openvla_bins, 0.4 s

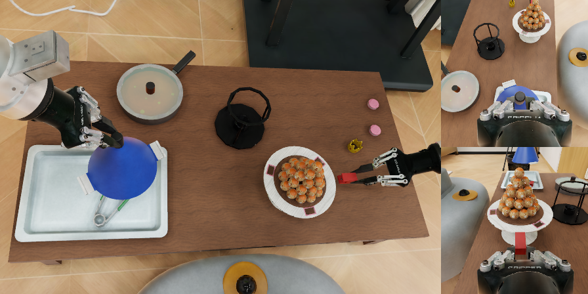R 318 73 877, -92 26 30, -13 -91 39, 20. L -177 -14 617, 34 29 90, 19 91 -36, 21. Camera 1068, 18 -41 -90

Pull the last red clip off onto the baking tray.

128 128 128 128 128 128 26 95 135 143 130 125 119 0
